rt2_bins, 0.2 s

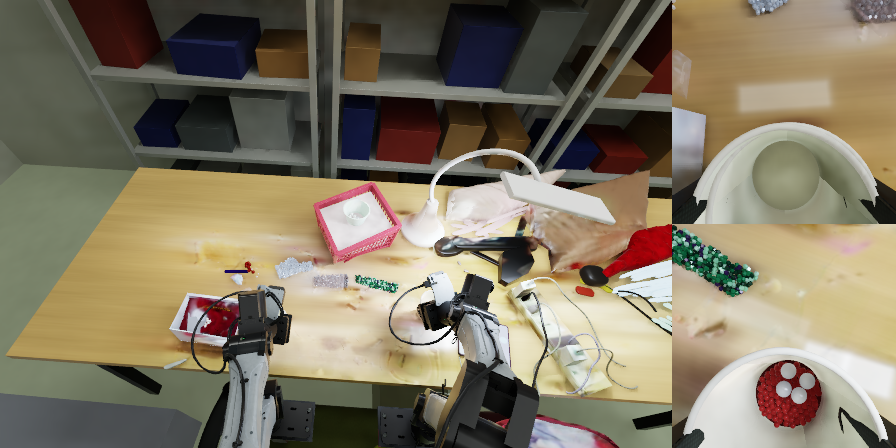R 279 -219 75, 55 19 -81, 38 -93 3, 65. L 213 203 72, 58 -2 -81, -5 -100 -2, 65. Camera -118 40 878, 64 2 -77, 6 -100 3

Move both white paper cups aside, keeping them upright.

0 128 128 127 127 127 128 88 128 128 127 128 128 128 90
